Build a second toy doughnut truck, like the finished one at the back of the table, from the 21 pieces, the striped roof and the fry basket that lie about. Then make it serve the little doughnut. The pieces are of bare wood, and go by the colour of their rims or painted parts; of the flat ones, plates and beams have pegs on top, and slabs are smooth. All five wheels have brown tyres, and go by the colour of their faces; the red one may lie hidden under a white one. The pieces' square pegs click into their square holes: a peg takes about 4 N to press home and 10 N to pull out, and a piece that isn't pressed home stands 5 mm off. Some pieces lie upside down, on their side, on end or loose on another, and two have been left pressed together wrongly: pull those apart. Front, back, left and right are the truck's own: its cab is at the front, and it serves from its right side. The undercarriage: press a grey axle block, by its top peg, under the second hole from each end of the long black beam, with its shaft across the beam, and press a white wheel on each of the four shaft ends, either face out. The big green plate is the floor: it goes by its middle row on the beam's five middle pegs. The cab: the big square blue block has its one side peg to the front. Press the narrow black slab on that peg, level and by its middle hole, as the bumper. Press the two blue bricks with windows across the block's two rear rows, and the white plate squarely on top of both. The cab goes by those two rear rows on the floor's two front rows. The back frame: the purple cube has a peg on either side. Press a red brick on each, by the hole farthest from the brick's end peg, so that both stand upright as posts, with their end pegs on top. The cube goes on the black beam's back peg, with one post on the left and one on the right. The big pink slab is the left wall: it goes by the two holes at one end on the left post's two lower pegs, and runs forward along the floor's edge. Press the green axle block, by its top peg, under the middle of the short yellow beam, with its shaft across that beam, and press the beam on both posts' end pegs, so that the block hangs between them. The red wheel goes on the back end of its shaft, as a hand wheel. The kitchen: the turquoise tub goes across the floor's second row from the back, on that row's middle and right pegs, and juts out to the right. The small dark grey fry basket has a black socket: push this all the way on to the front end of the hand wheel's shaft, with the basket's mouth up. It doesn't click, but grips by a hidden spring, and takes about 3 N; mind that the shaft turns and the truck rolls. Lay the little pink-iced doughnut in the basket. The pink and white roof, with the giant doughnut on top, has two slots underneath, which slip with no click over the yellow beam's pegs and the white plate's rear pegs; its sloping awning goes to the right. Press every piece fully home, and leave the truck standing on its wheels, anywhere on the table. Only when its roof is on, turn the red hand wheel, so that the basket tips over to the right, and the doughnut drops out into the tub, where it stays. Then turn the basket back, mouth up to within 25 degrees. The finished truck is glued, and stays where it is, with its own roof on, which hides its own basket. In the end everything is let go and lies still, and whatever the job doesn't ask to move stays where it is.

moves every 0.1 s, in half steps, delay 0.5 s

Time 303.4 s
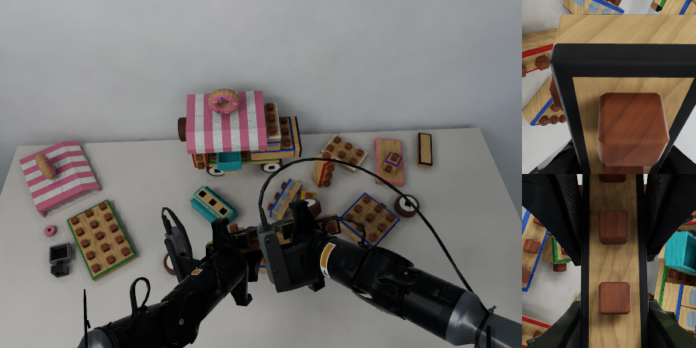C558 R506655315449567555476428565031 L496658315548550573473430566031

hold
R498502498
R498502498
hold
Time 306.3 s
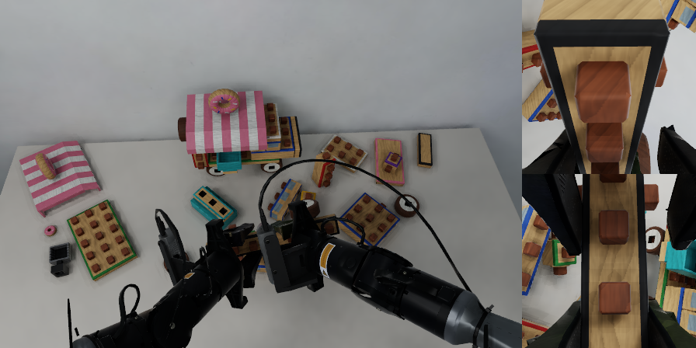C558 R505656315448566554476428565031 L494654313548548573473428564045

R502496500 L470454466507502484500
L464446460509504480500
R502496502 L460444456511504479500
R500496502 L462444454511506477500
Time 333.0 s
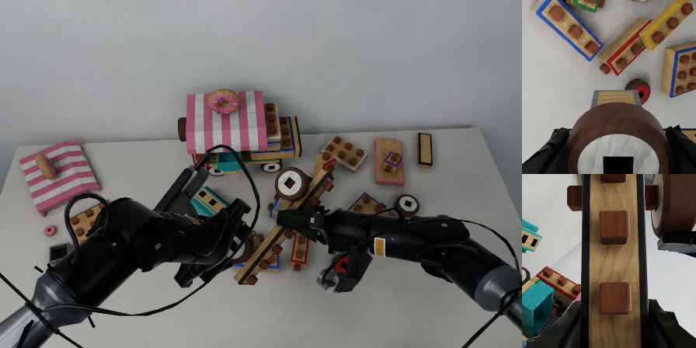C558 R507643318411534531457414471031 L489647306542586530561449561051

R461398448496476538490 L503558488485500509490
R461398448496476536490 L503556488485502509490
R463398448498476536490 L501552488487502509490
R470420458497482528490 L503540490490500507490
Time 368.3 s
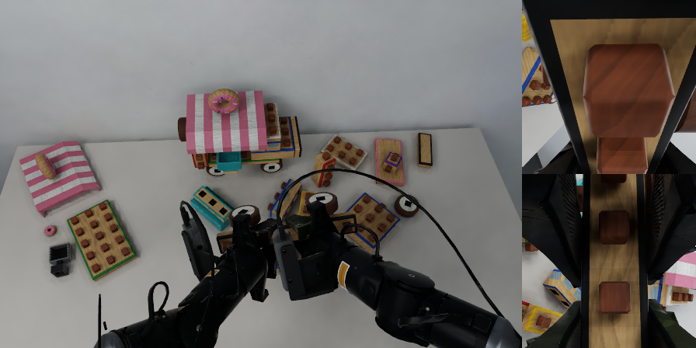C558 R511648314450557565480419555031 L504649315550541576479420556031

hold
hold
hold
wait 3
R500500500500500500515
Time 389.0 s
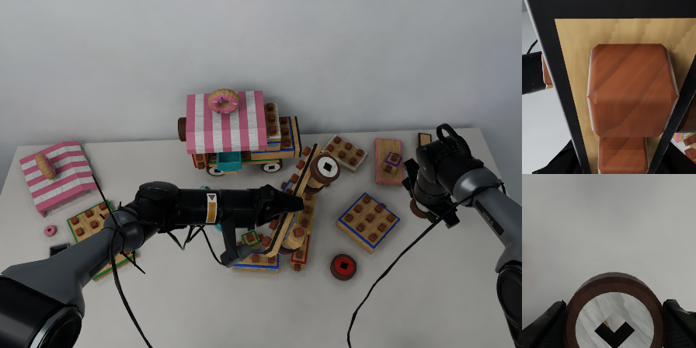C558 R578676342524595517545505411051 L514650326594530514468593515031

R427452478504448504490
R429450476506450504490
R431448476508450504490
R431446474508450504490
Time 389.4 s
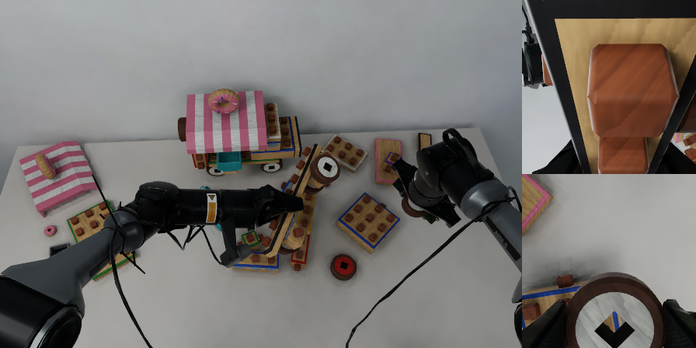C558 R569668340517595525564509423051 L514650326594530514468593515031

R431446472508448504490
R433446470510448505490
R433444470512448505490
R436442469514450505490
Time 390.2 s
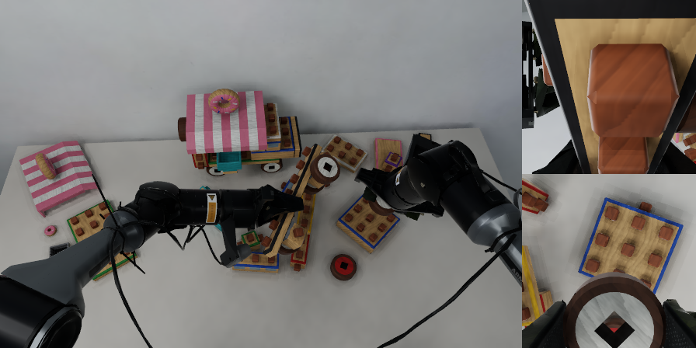C558 R548654333497593535593515468051 L514650326594530514468593515031

R424450452518450505490
R419456450518454507490
R417464449516458509490
R426472458513466511490
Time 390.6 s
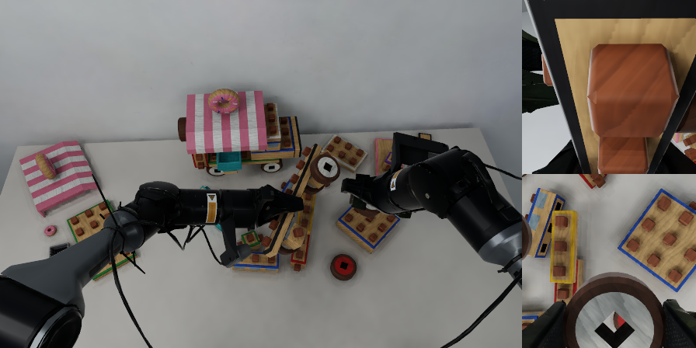C558 R539647328486591539598518494051 L514650326594530514468593515031

R434478462511470511490
R442480465511476511490
R448482467509478511490
R455484472510482509490
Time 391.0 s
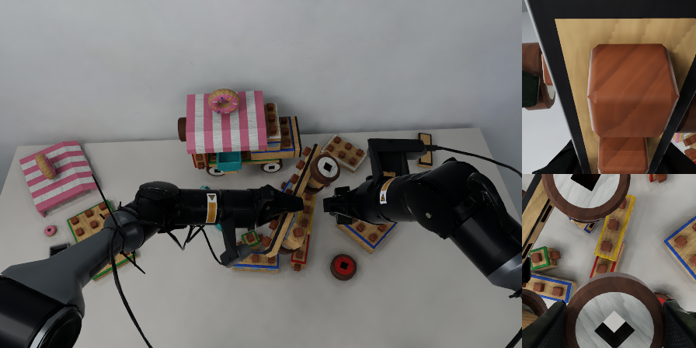C558 R527640319473587541596519522051 L514650326594530514468593515031

R467486478508486508490
R475492485506490506490
R479498489506492506490
R479500489506494506490
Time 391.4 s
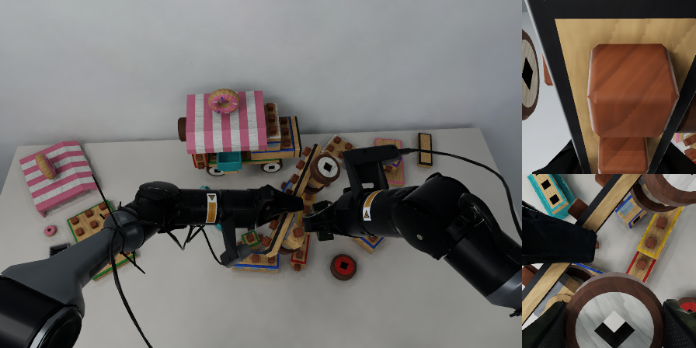C558 R518639314465584541591521534051 L514650326594530514468593515031

R478502491504494506490
R482498493504496506490
R486500495504496504490
R486506497504498504490
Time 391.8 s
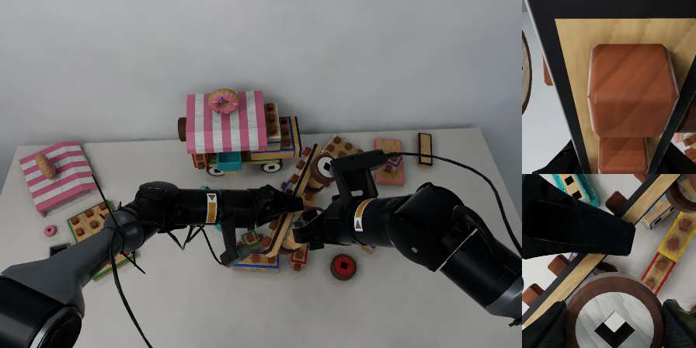C558 R515639312462583541590522539051 L514650326594530514468593515031

R488504497
R490500497
R492496498
R492496498
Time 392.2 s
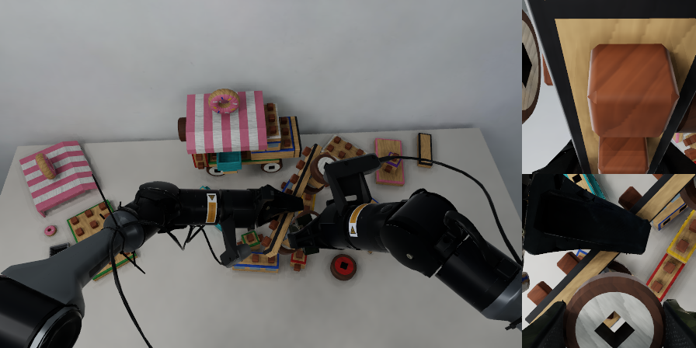C558 R514640312461583541589522540051 L514650326594530514468593515031

R492496498
R492496498
R492496498
R494496498
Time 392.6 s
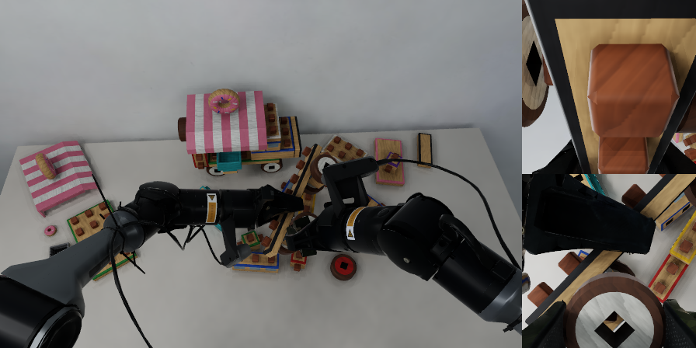C558 R513641312460582541589523540051 L514650326594530514468593515031

R498496498
R500498500
R500498500
hold
R500500500
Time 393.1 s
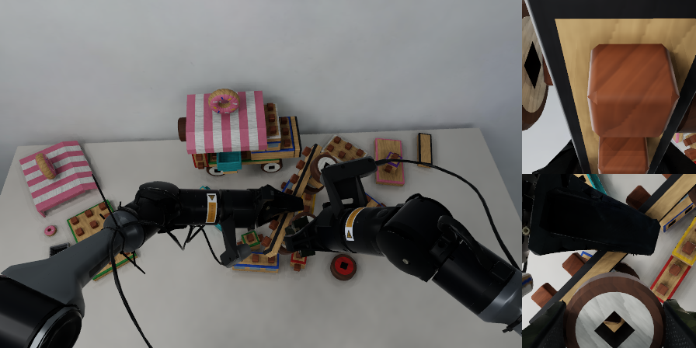C558 R512641312460582541588523541051 L514650326594530514468593515031

R500500500
R498502500498498500490
R498504500
R498504500
R498504500
R498506500498500498490
R498506500
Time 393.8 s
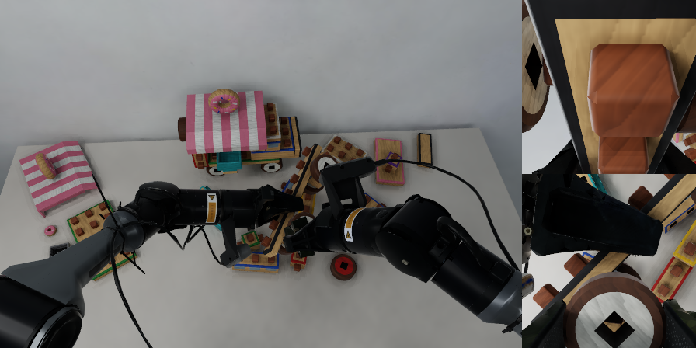C558 R512642312460582541588523541051 L514650326594530514468593515031

R498506500
R498506502
R498506502498500500490
R498508502
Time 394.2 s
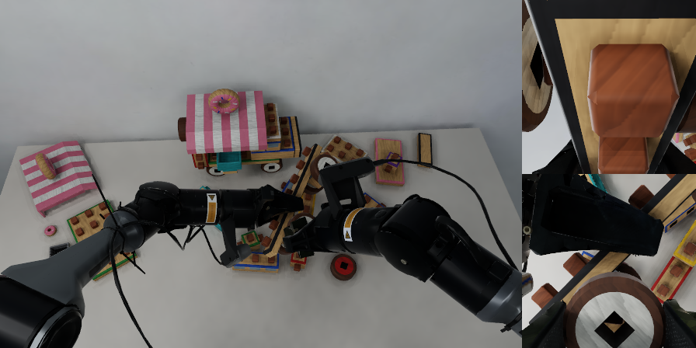C558 R512642312460582541588523541051 L514650326594530514468593515031

R498508500496500498490
R498510500
R498510500
R500500500500500500490
hold
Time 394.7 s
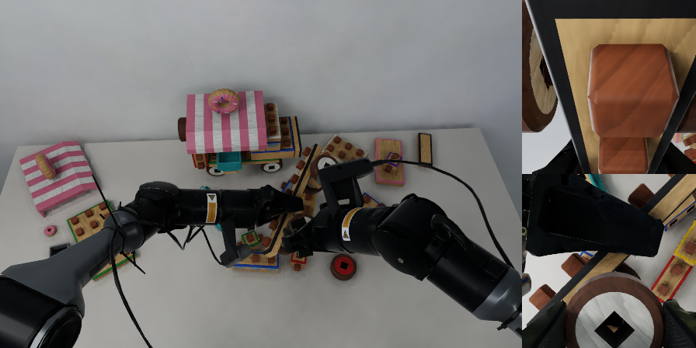C558 R512643312460582541588523541051 L514651326594530514467593515031

hold
hold
R502496498
R504490498
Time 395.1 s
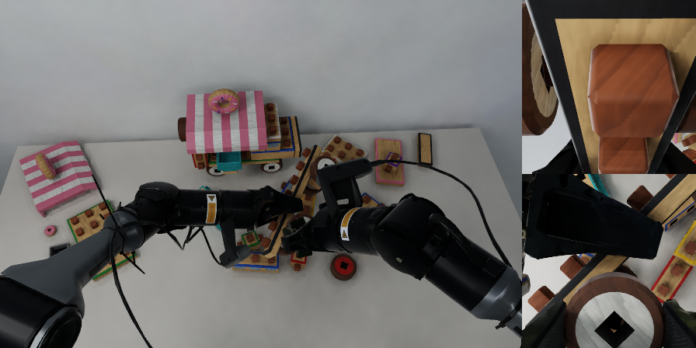C558 R512643312460582540588523541051 L514651326594531514467593516031

R502490498
R502492496
R502494494500500502490
R500496494
R500496494
R500496494
R502496496
R502496496
R502496496
R502496496
R502496496
R500496498
R500496498
hold
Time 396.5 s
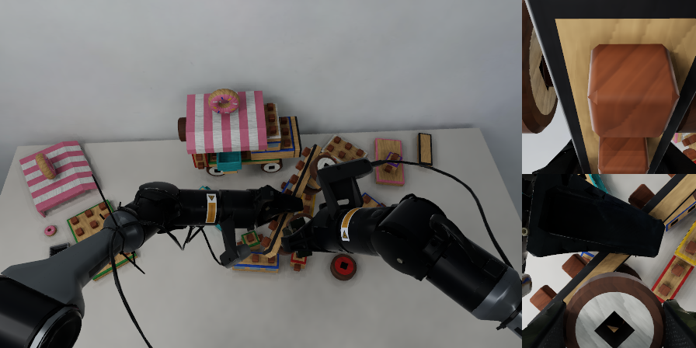C558 R512642312460582541588523541051 L514651326594530514468593515031

R500496498
R500496498
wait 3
R500500498
R500502498
R500504500
R500506500
R498506500
R498508500
R498508502
R498508502498500500490
R498510502
R498510504
R500500500
hold
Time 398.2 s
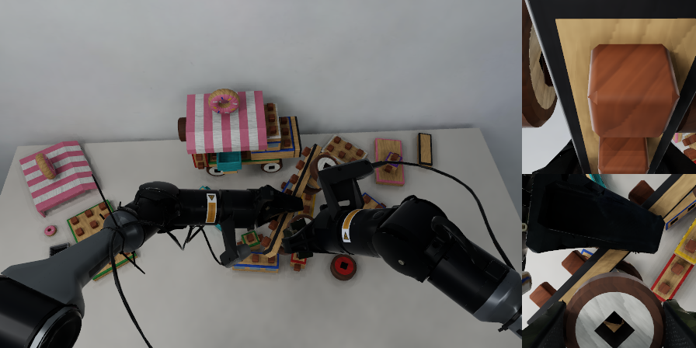C558 R512643311460582541588523541051 L514651326594530514468593515031

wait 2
R502496500
R504490500502500500490
R504490500
R502494500
R502494500
R502496500
R502496502
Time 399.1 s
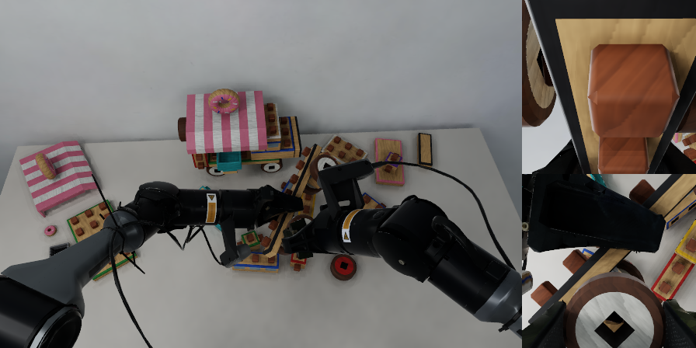C558 R512643311460582540588523541051 L514651326594530514468593515031

R502496502
R502496502
R502496502
R502496500
hold
R504494500
R506490498
R516492495
R526496493
R524500495
R523508491
R523512491
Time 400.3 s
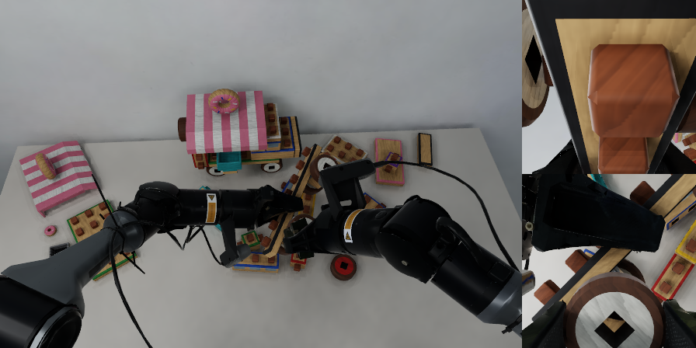C558 R513641311459582541588523541051 L514651326594530514468593515031

R523514491
R518512495
R516510495
R518510495
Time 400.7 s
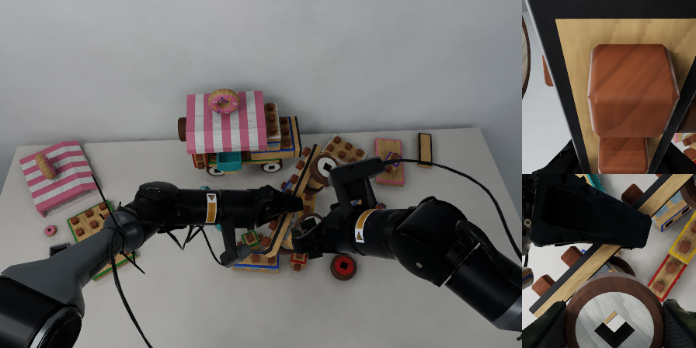C558 R516640310459581542588523541051 L514651326594530514468593515031

R516510495
R516510495
R514512495
R510510495
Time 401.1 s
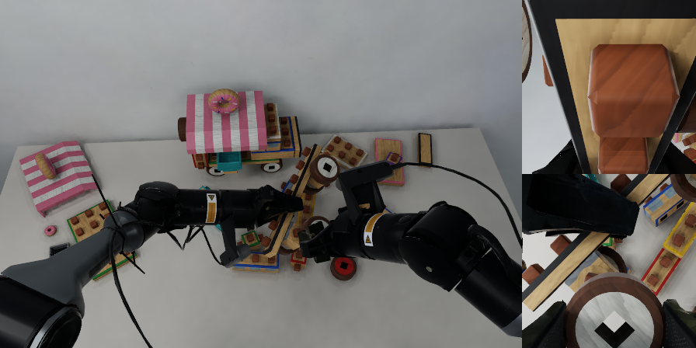C558 R518640309459581542588523541051 L514651326594530514468593515031

R508510496
R506508498
R506508498
R504508498
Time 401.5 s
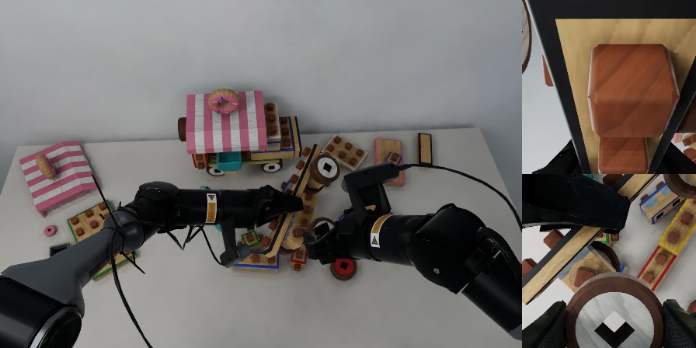C558 R520640309459581542588523542051 L514651326594530514468593515031

R504508498
R504508498
R504508498
R504508498
R504508498
R504506498
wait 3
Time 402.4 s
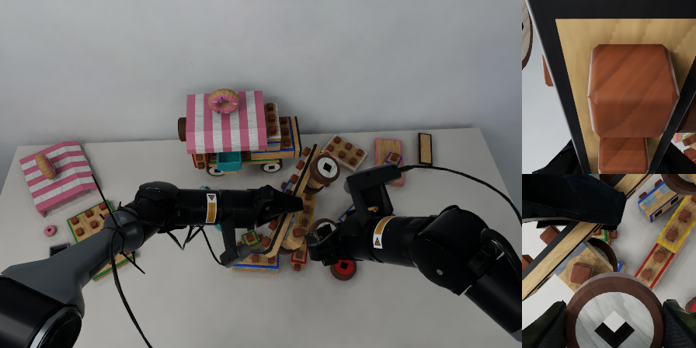C558 R520641308459581541588523541051 L514651326594530514468593515031

R512492507506498498490 L495494488504502500490
R523482511510498497490 L491486477508506498490
R545468518520496495490 L490484471510506499490
R561458523528496494490 L490488469510506499490
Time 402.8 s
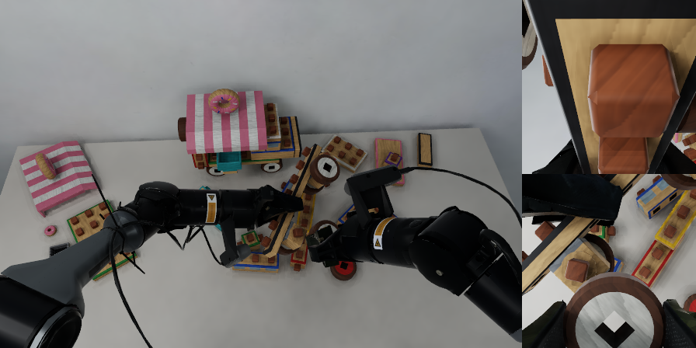C558 R521642308459582541588523541051 L514651326594530514468593515031

R547468519522496493490 L491498479506504500490
R543468514523496491490 L493504490
R547468515524496491490 L494508498
R551466515525496489490 L494508498
R547468513525498489490 L494508498
